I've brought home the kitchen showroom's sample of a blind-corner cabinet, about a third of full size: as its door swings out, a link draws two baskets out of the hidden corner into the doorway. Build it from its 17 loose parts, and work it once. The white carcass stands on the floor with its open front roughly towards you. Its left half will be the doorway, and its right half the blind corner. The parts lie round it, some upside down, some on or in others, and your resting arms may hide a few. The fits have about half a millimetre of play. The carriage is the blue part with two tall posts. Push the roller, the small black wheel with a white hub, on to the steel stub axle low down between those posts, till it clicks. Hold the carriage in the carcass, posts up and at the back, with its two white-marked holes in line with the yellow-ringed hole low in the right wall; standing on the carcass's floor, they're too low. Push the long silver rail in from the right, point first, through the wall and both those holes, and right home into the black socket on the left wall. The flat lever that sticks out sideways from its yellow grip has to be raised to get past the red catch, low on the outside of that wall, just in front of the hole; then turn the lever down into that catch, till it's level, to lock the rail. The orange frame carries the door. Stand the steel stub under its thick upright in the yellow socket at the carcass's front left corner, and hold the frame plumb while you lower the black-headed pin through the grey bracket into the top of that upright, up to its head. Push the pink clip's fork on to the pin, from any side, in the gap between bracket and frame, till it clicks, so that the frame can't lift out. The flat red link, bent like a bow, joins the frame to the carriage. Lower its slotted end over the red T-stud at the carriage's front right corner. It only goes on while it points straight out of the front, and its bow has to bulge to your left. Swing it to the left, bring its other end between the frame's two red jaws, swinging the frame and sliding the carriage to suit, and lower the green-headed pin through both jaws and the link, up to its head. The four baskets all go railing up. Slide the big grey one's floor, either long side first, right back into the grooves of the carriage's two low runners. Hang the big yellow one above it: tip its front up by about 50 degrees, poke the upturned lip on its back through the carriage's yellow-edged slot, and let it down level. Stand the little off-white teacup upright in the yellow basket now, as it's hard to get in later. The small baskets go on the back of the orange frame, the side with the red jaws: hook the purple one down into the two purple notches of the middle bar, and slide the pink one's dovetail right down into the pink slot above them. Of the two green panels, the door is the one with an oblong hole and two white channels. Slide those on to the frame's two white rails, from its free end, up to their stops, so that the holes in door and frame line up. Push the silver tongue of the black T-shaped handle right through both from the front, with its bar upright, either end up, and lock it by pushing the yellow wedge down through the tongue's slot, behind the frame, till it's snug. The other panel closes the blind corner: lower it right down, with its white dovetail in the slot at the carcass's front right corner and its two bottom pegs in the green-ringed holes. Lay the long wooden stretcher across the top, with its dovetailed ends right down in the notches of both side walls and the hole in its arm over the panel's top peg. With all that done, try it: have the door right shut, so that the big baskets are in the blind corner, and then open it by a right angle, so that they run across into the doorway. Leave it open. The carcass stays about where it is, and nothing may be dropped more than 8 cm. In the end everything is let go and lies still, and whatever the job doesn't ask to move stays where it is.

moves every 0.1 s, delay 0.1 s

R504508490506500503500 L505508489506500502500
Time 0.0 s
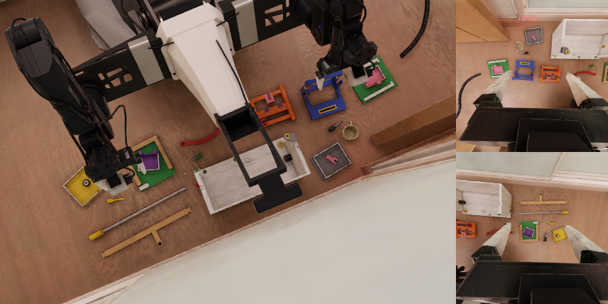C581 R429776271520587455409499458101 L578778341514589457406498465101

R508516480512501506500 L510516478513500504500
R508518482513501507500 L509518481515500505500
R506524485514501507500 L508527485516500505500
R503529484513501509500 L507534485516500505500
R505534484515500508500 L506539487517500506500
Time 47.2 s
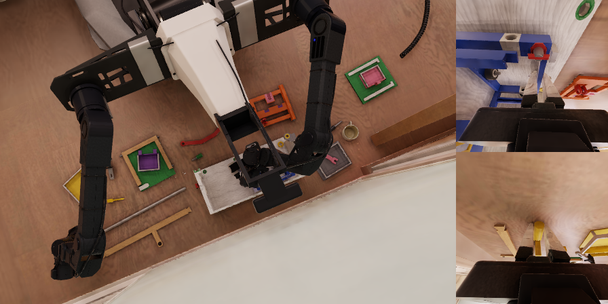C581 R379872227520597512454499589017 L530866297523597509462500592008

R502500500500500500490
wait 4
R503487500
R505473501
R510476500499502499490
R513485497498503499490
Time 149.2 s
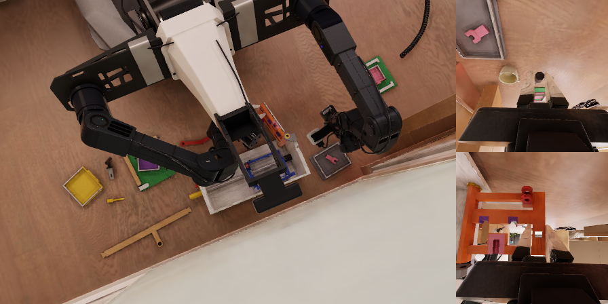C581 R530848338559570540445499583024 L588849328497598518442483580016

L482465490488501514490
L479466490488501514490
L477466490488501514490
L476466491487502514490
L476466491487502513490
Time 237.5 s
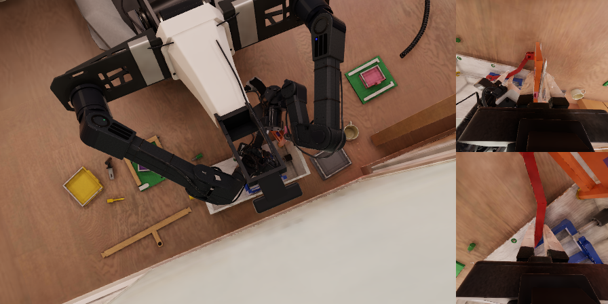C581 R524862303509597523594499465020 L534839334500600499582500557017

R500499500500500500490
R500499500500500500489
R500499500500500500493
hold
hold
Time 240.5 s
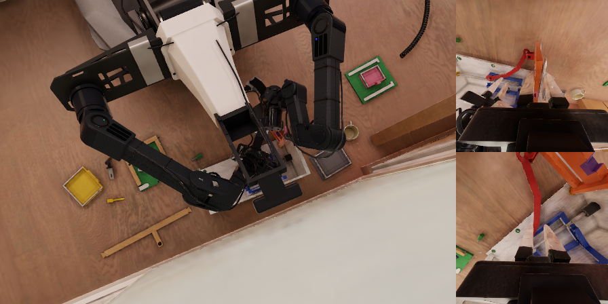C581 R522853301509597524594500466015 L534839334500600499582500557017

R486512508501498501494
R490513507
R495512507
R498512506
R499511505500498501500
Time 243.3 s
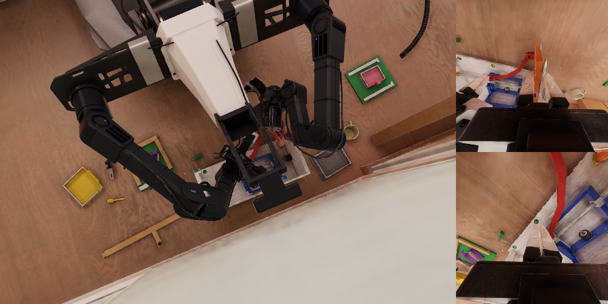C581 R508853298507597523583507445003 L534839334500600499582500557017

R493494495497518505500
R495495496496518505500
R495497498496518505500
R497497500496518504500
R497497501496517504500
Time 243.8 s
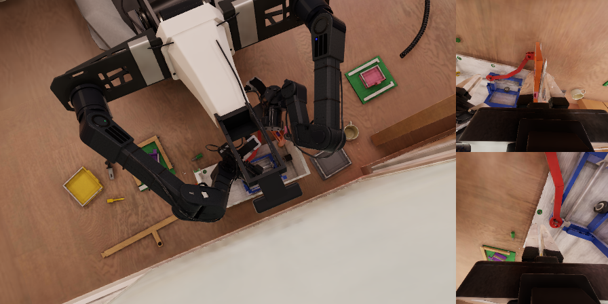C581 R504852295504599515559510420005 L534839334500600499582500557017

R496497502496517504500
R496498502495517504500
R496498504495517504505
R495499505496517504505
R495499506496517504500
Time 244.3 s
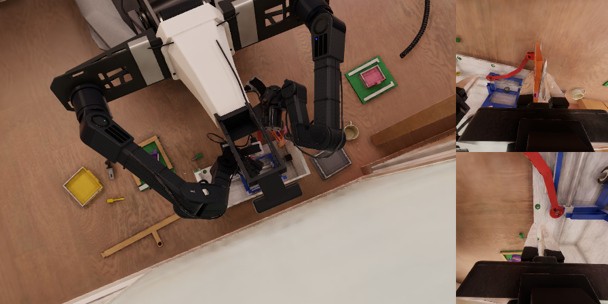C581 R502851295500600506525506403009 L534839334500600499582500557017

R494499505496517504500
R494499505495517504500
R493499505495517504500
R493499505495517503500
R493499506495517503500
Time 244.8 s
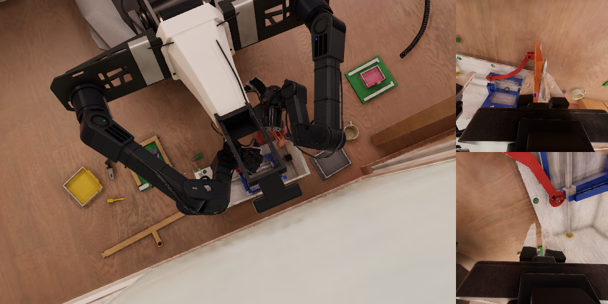C581 R500851296494600499495498400009 L534839334500600499582500557017

R493499506495517502500
R492499506495516502500
R491499505494517502505
R491499505494517502505
R491499506494517501500
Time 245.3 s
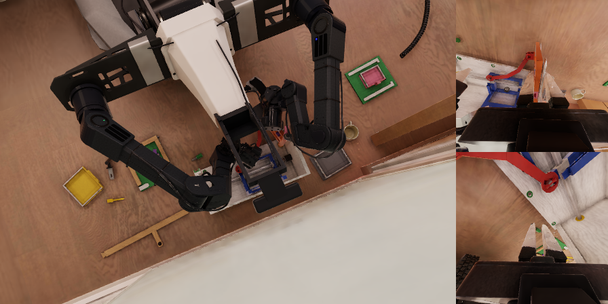C581 R496850298488599492463488408012 L534839334500600499582500557017

R490500506494517501500
R490500506494516501500
R490499506494516501500
R490499506494517500500
R490499506494516500500
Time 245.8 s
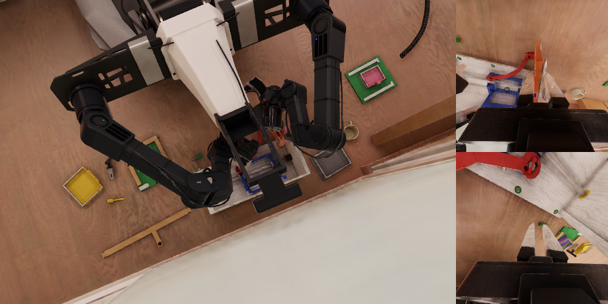C581 R492850300483597485436478427014 L534839334500600499582500557017

R490499506493516500505
R490498507493516499505
R490498508493516499500
R490498508492516499500
R490498507492516499500
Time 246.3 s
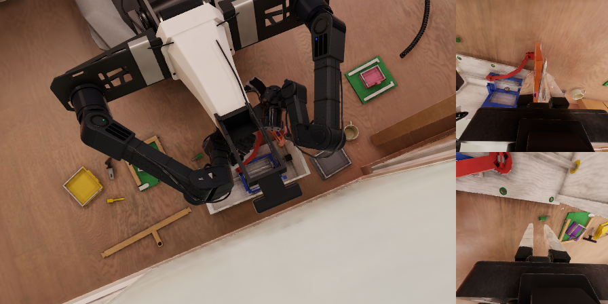C581 R487850302479595478416471454018 L534839334500600499582500557017

R489498508492516499500
R489499507492515498500
R489499507492515498500
R488499507492515498505
R489499507492515497505
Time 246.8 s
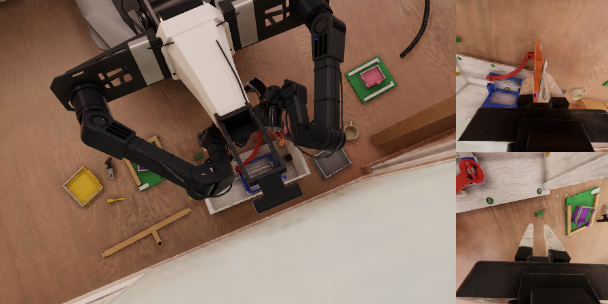C581 R482850304475592471406470486019 L534839334500600499582500557017

R488499507492515497500
R488499506492515497500
R488500505492515497500
R488500504491515497500
R489501504491515497500
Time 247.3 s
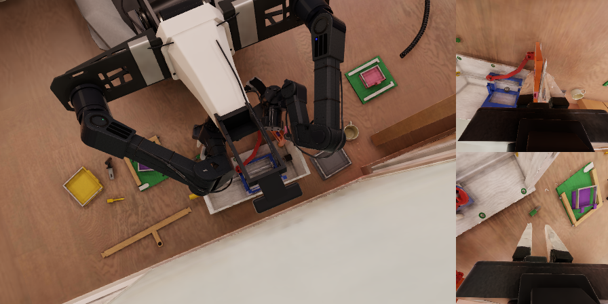C581 R477850306471589465405476519023 L534839334500600499582500557017

R490502503492515496500
R491505501492515496505
R492506499491516497505
R494509497492516497500
R498511494492516497500
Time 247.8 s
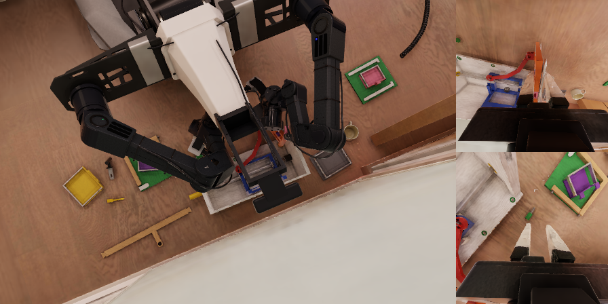C581 R473852307466586461415490551027 L534839334500600499582500557017

R502514493492517496500
R506516493492516496500
R505511495495509498500
R505509499496505499500
R506509501496504499500
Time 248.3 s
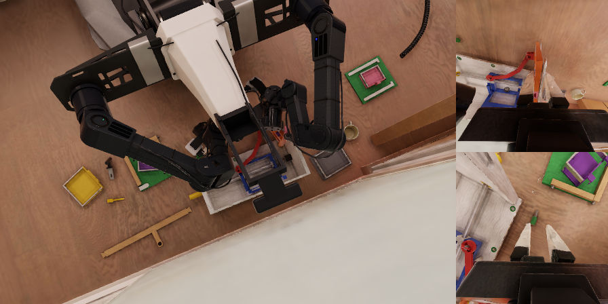C581 R475857304463584460427501569027 L534839334500600499582500557017

R507510502497504499500
R505509501498504499500
R505507500498503499500
R504506500498503499500
R504506501498503499500
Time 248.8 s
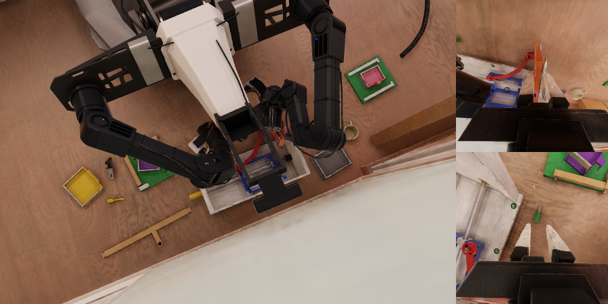C581 R478861305462583459432505574027 L534839334500600499582500557017

R504506501498503500500
R502505501
R501502500
hold
hold
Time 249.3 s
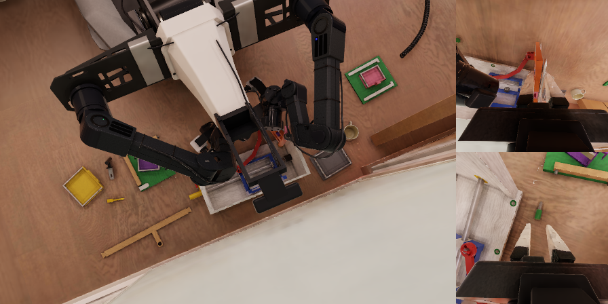C581 R479863305461582459435507576027 L534839334500600499582500557017

hold
R501500498503505502500
R501500497506511505500
R504500494509512506500
R505500494510513507500
R504500495505508505500
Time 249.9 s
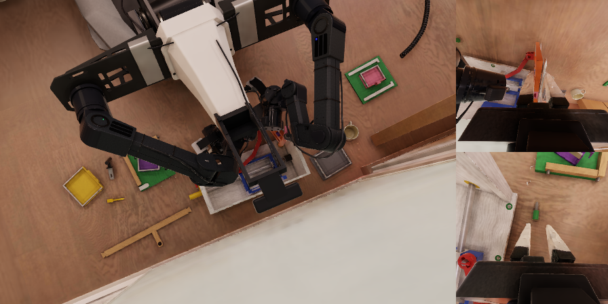C581 R479863305451583472446497584027 L534839334500600499582500557017

R503501497
R500501502
R499501502
hold
hold
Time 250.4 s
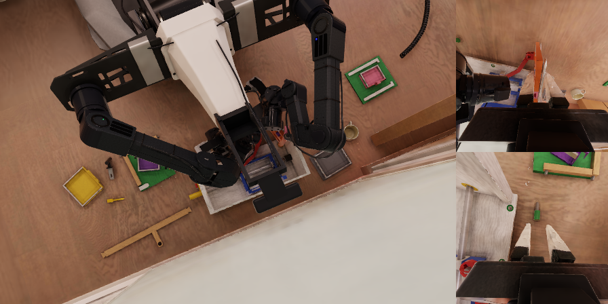C581 R480863304447582476450493587027 L534839334500600499582500557017

hold
R495507498502500500500
R492513496
R489514494502501501500
R492511494
R495508495
R497505496501500500500
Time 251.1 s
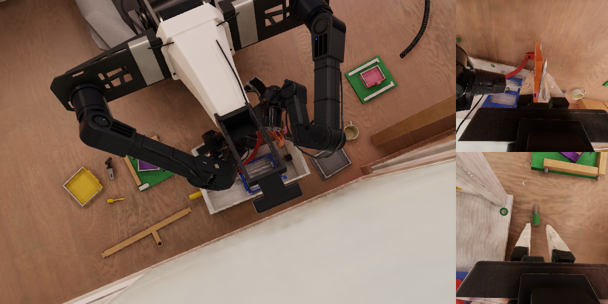C581 R476869303447582479451490586027 L534839334500600499582500557017

R497504497
R497505496
R496505497
R495505497
R496505498
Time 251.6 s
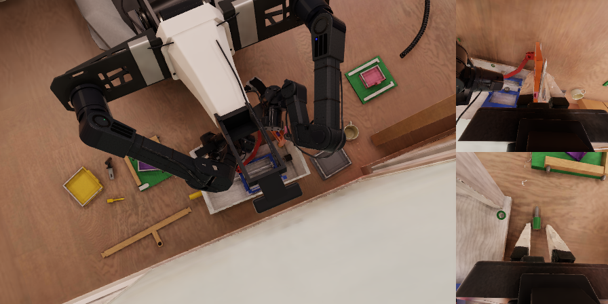C581 R474871302447582480451489586027 L534839334500600499582500557017

R498503498
hold
R500499499500500501472
R500499499500500501472
R501500499500500500485
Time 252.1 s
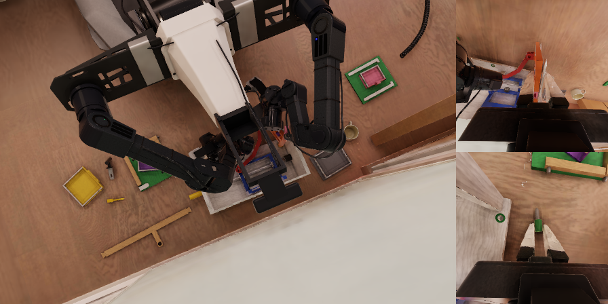C581 R474872301446582480451489586014 L534839334500600499582500557017

R500500500500500500486
R500500500500500500486
R500500500500500500486
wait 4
R500485500
R501470501
R505459507505503495490
R512454514509506489490
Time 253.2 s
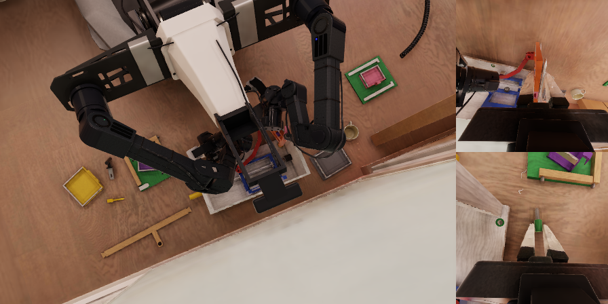C581 R472866303445582482452487587014 L534839334500600499582500557017

R517459511510506486490
R521465507511504485490
R524474505510503485490
R524479506510503484490
R525486507510503484490
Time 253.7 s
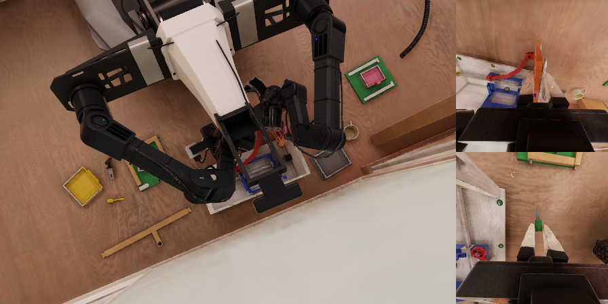C581 R480851310465594502455481587014 L534839334500600499582500557017

R524489507509502484490
R525492507508501483490
R526492508508501483490
R528492508507501483490
R530493508507500483490
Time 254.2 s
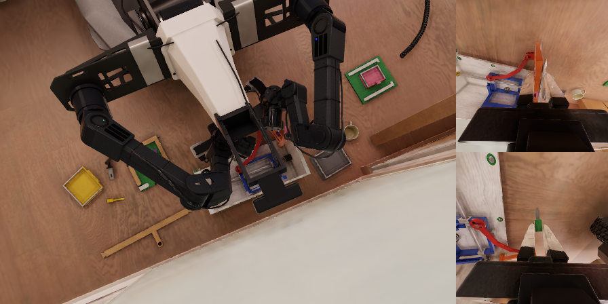C581 R493848314492598518451480585014 L534839334500600499582500557017

R530494510507500482490
R529494510507500482490
R527495511506500483490
R526496511505500483490
R526498512505500483490
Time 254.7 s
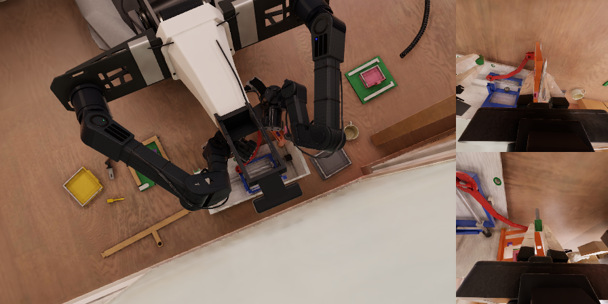C581 R508845319522593529446487583014 L534839334500600499582500557017

R525499514506500483490
R525500515506500483490
R524501514504500484490
R514503509502500490490
R511503509501500494490
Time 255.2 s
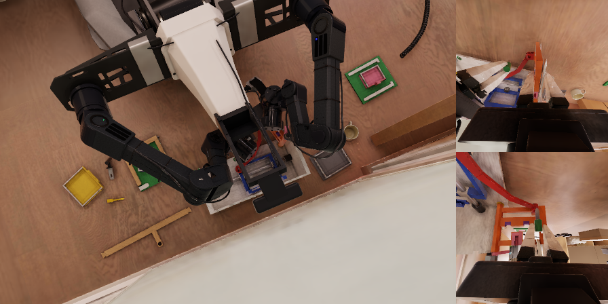C581 R520843325548580538443495582014 L534839334500600499582500557017

R512503510501500495490
R514502510501500494490
R511502509501500495490
R508501507501500496490
R507501506500500497490
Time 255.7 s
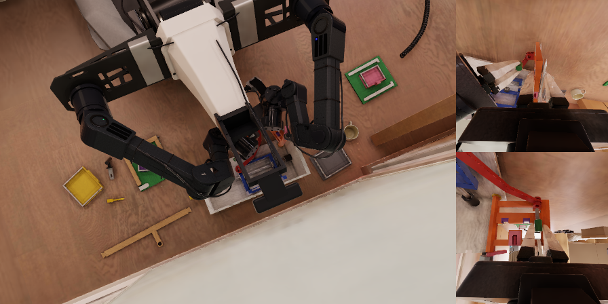C581 R525845328554575539443499582014 L534839334500600499582500557017

R507501506500500497490
R507501506500500497490
R508500507501499496490
R506499505501499497490
R503499503
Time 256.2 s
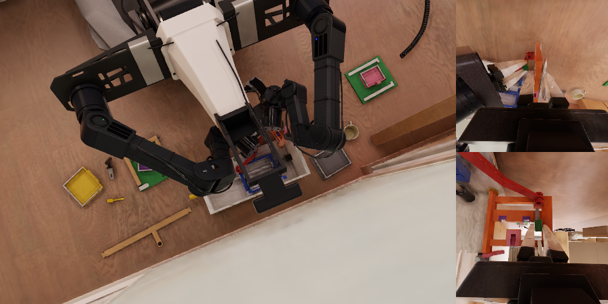C581 R528845330558572539443501582014 L534839334500600499582500557017

R501499502
R501499502
R501499502
R501499502
R501499501
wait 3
R500502500
R500505501501500501490
R499506501502500502490
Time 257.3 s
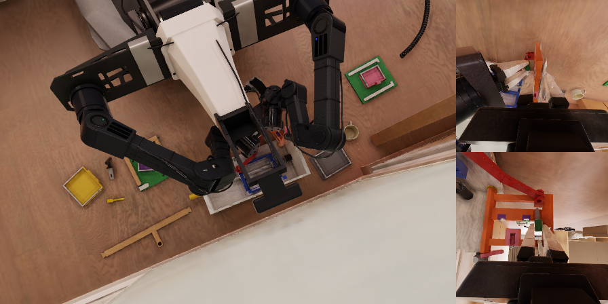C581 R529845331558571540443501582014 L534839334500600499582500557017

R498506501
R498506500502501501490
R498507500503501501490
R498506500
R498504499
